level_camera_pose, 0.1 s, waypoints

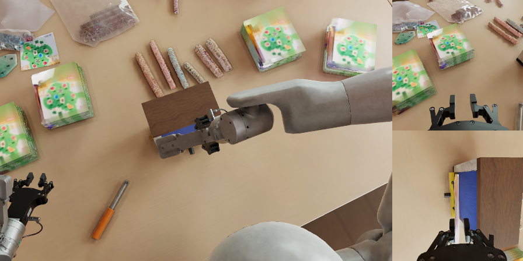R 9 906 250, -33 93 14, -34 -26 90, 14. L -388 932 151, 5 56 83, 100 1 -6, 24. Camera 1126, 0 96 28, 100 0 0
R502726313467593514466474590014 L403733288505556583600501494024

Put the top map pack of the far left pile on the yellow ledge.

R503722313467593515466473590013 L403733288506555583600500493025
